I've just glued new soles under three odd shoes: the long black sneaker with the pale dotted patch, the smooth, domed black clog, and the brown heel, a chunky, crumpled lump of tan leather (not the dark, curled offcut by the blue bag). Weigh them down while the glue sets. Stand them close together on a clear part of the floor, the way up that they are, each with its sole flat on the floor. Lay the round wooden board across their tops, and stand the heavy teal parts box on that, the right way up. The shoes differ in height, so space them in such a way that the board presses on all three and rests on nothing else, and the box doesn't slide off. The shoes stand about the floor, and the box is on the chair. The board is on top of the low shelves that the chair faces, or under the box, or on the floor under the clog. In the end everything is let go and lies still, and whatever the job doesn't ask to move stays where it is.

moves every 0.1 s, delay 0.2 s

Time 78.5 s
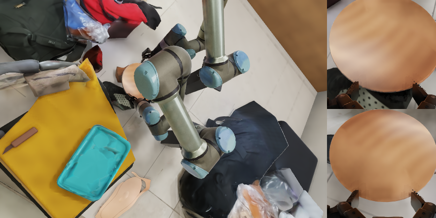C563 R607784361471587461406484531087 L588784308501590544593516467087

R508480511 L499488496
R515460522 L499474494
R527449532 L495457485500501500462
R532455534 L493450477499501500462
R536458536 L490446471499501500463
R535458536 L491445471498500501479
R536457536 L490446471498501501494
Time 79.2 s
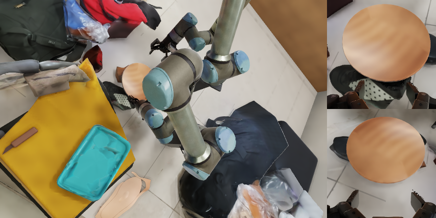C563 R618766373471587461407484532087 L586767301501590543593515466056

R536458535 L490445470
R523473523 L492460478
R509489510 L495474487
L498487493
L497486492499500500500
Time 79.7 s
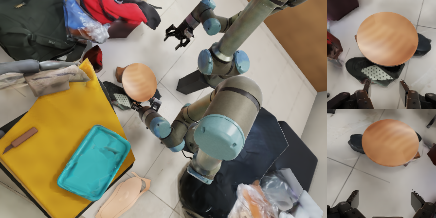C563 R630751386471588461407483532087 L583747290501591541592515465050

L498486492
L497485492
L497485492
L498487493
L498487493
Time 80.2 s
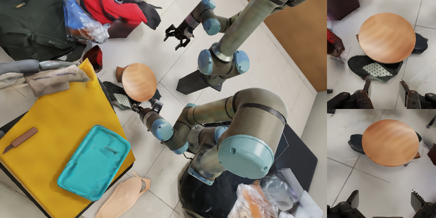C563 R630751385471588461407483531087 L582740286501591541593515465050

L497487493499501500500
L497485492
L496485493
L496485493
L496485493
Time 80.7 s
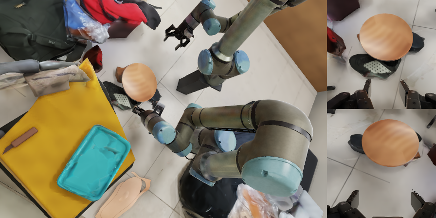C563 R630751385471588461407483531087 L581735283502592540592514464050

L497485493
L497487494
L497487494
L496487493499500501500
L496485492
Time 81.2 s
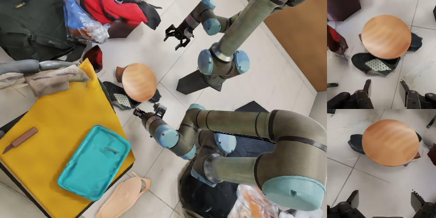C563 R630751385471588461407483531087 L580729280502592540592514464050

L496485493
L497485493
L497485493
L496485492499501500500
L496487493
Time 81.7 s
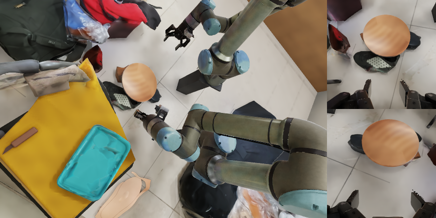C563 R630751385471588461407483531087 L579723276501592539592514464050

L497487494
L497486493
L497484493
L496484492
L497485493
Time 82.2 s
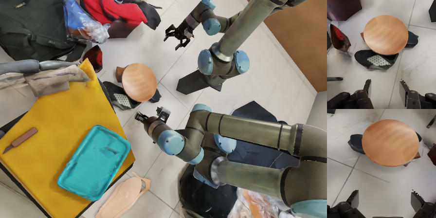C563 R630751385471588461407483531087 L578716272501593538592514463050

L496485492
L497485492
L497487493499500500500
L497487494
L497486493
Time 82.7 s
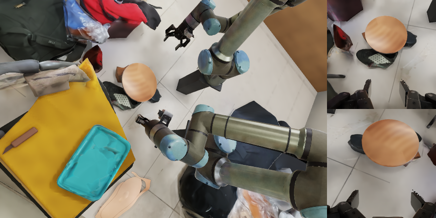C563 R630751385471588461407483531087 L577710269501593538592513463050

L496484492
L497484492500501501500
L497485493
L497485493
L496485493
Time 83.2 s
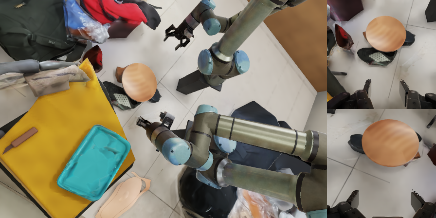C563 R630751385471588461407483531087 L576704266501593537592514462050

L497487493
L497488494499500500500
L498489494
L497489495
L498490495
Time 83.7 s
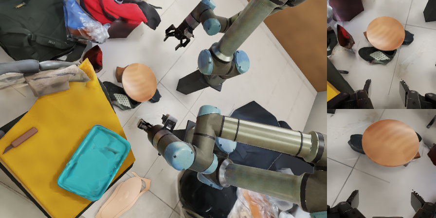C563 R630751385471588461407483531087 L575699263502593536592513462050

L498491496
L498491496
L498492496
L498493497
L499494497
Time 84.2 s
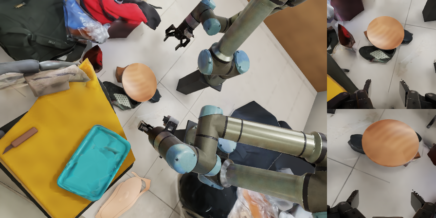C563 R630751385471588461407483531087 L574695261501593536592513462050

L499494498
L499494498
L498495498
L498496498
L498496498499501500500
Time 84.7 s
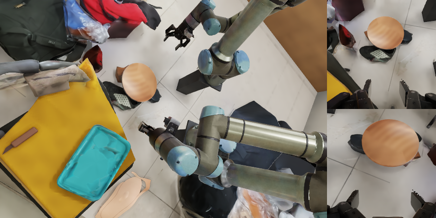C563 R630751385471588461407483531087 L574693260501593536592513462050

L499496499
L499496498
L499497499
L499497499
L499496499
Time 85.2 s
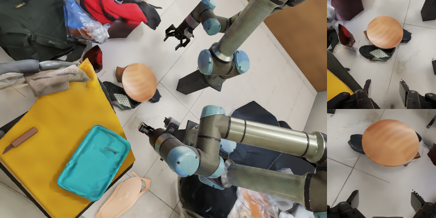C563 R630751385471588461407483531087 L574692259502594535591512461050

L499496498
L499496498
L499497498
L499496499
L499496499
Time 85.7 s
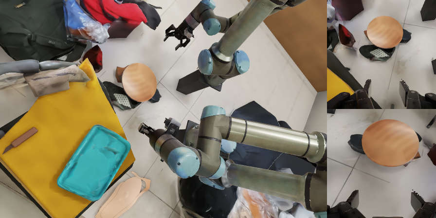C563 R630751385471588461407483531087 L574691258502594535591512461050

L499497499
L499498499
hold
hold
hold
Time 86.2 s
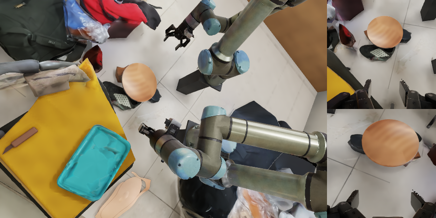C563 R630751385471588461407483531087 L573690258502594535591513461050

L489498491497501502500
L463495465490503504500
L434491430480506505500
L419489403475509503500
L427490400475510501500
L451493424482508499500
L479497463491504499500
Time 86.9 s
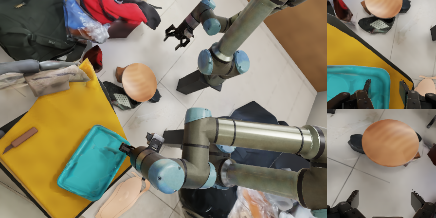C563 R630751385471588461407483531087 L547686228499600508586505450050

L495500490
hold
hold
hold
L500501500500499500482
L500502500500499500482
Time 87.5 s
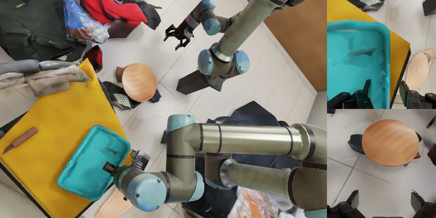C563 R630751385471588461407483531087 L542685218500600500585500447050

L500503500500499500482
L500503500
L500503500
L499503500
L499503500
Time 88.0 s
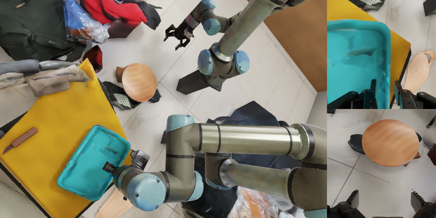C563 R630751385471588461407483531087 L542686218500600500585500447032

L499503500
L500503500
L500503500
L499503500
L499503500
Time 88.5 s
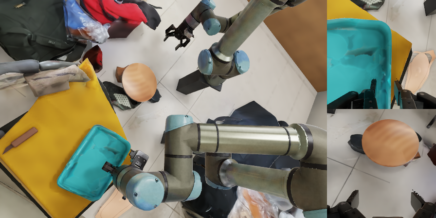C563 R630751385471588461407483531087 L542687218500600500585500447032

L499503500
L500503500
L499503500
L499503500
L499502500
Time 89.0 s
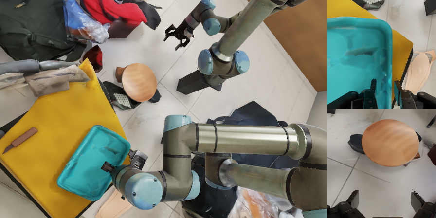C563 R630751385471588461407483531087 L541689219500600500585500447032

L500502500
L500503500
L499503500
L499503500
L499503500
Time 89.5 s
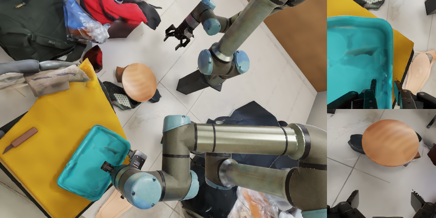C563 R630751385471588461407483531087 L541690219500600500585500447032

L499503500
L499503500
L500503500
L500503500
L500503500
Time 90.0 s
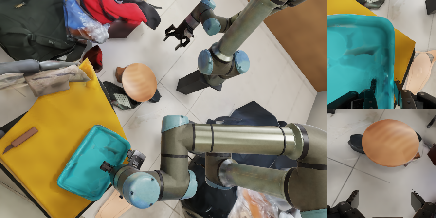C563 R630751385471588461407483531087 L541691219500600500585500447032

L499502500
L499503500
L499503500
L499503500
L500502500
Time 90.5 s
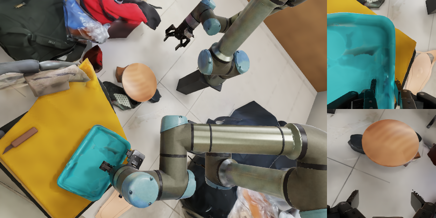C563 R630751385471588461407483531087 L540692219500600500585500447032

L500503500
hold
L499502500
L500502500
L500503500
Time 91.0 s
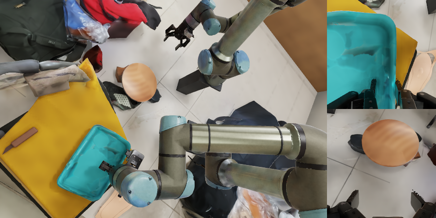C563 R630751385471588461407483531087 L540693219500600500585500447032

L500503500
L500503500
L500503500
L500503500
L500503500
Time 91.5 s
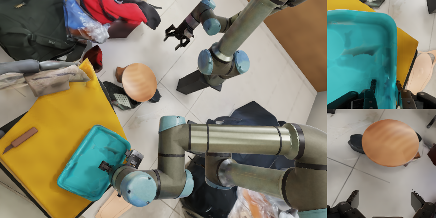C563 R630751385471588461407483531087 L540695219500600500585500447032

L500503500
L500503500
L500503500
L500503500
L500503500
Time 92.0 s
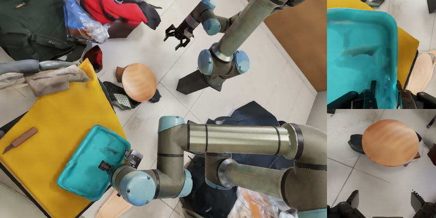C563 R630751385471588461407483531087 L540696219500600500585500447032

L500500500
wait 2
L500498500
L500497500
L500497500
L500498500
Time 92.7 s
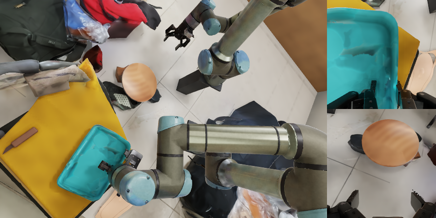C563 R630751385471588461407483531087 L540696219500600500585500447032

L500497500500500501468
L500496500500500501468
L500496500500500500469
L500499500500500500484
L500497500500500500495
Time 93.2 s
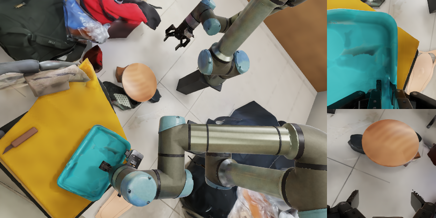C563 R630751385471588461407483531087 L540695219500600500585500447005

L499495500500500500495
L500490500500500500495
L499486500
L499481500
L498478500
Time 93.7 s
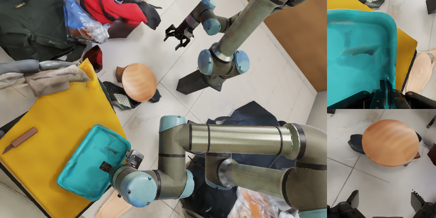C563 R630751385471588461407483531087 L540692219500600500585500447005

L498478500
L499480500
L499483500
L499485500
L499491500
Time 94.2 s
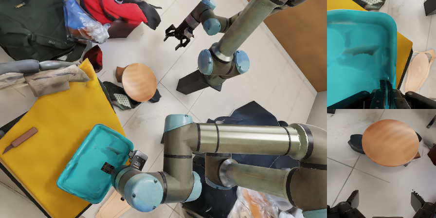C563 R630751385471588461407483531087 L540684219500600500585500447005

L499495500
L499498500
L499498500
hold
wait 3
L501500506500503500495
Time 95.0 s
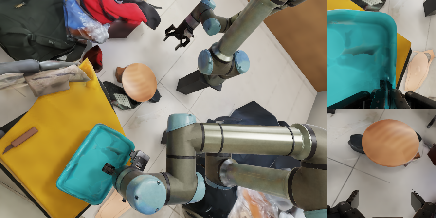C563 R630751385471588461407483531087 L540681219500600500585500447005

L506500522500512500495
L513500545499525500495
L523501565499537501495
L532502577499545501495
L542504580499551501495
L548507578498553501495
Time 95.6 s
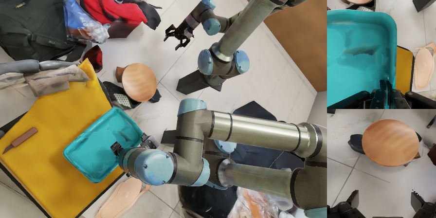C563 R630751385471588461407483531087 L547681239498600499557500418005

L552510569498553501495
L551511559499550501495
L546511546499544501495
L537509533499534501495
L523507519499521501495
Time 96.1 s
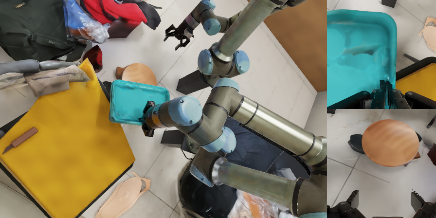C563 R630751385471588461407483531087 L568685269496600500480499402005

L511504507500510500495
L503503501
hold
hold
hold
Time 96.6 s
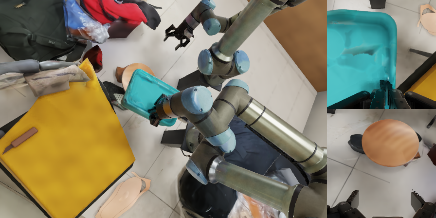C563 R630751385471588461407483531087 L574686274495600500462498407005

hold
L499503503
L496509510500503500495
L491519522500507501495
L487530534500512501495
L486540544499515501495
L487548550499518501495
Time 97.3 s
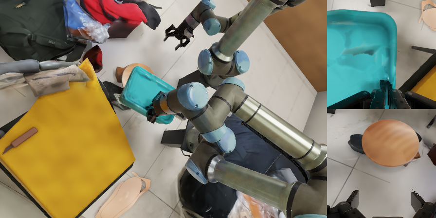C563 R630751385471588461407483531087 L570694283494600501453498412005

L491556554500520502495
L496563555500522502495
L503568554500523502495
L509570551499524502495
L515570545500523502495
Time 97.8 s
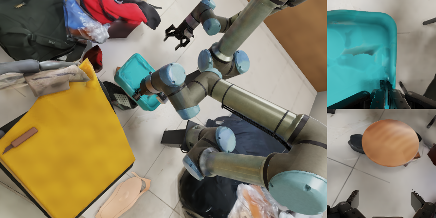C563 R630751385471588461407483531087 L567717305492600503430496429005

L520568539500523502495
L523564531500521502495
L524557525500520502495
L523549518500517502495
L521540512500514502495
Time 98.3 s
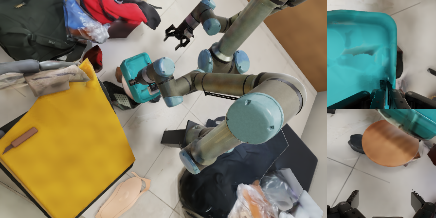C563 R630751385471588461407483531087 L576747322490599506410494457005

L516530507499511501495
L510519504499507501495
L504508502500503500495
L501502501
hold
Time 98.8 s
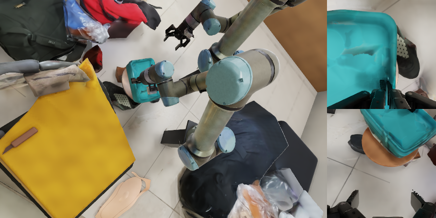C563 R630751385471588461407483531087 L582760326489599508404492472005

hold
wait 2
L501506499
L501512500
L501517500
L500517501
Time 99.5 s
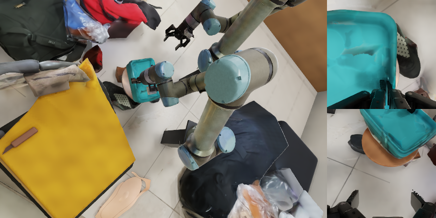C563 R630751385471588461407483531087 L582762326490599508404492471005

L500512501
L500508501
L500504501
L500504501
L500502502500500500539
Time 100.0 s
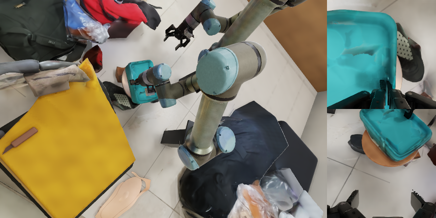C563 R630751385471588461407483531087 L582767326490599508404492471005

L500500502500500500539
L500499502500500500539
L500500500500500500528
L500500500500500500515
hold
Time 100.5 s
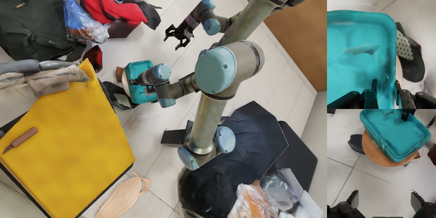C563 R630751385471588461407483531087 L582767326490599508404492471042

hold
hold
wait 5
L502479499500500500540
L505459497500500500540
L501443492500500500540
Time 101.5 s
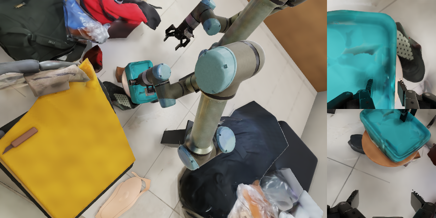C563 R630751385471588461407483531087 L582766326490599508404492471044

L495445488500500500530
L489446486500500501518
L489446486500500500505
L488446486
L488445486
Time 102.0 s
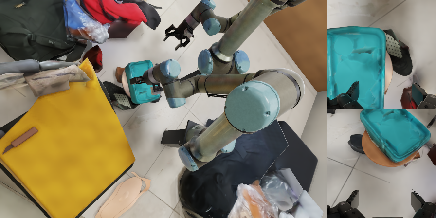C563 R630751385471588461407483531087 L581741321489599507405492471087

L492465492
L497485496
L500501500
hold
hold
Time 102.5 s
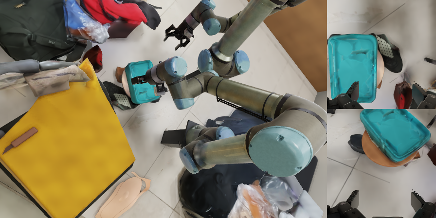C563 R630751385471588461407483531087 L578727317490599508405492471087

hold
hold
hold
hold
hold
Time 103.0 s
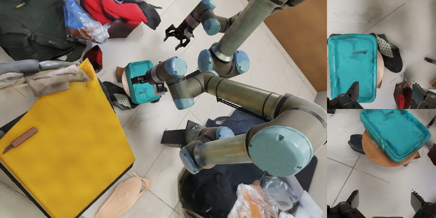C563 R630751385471588461407483531087 L578727318490599508404492471087

hold
hold
hold
hold
hold
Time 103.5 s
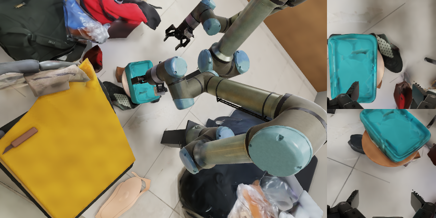C563 R630751385471588461407483531087 L578727317490599508404492471087

done
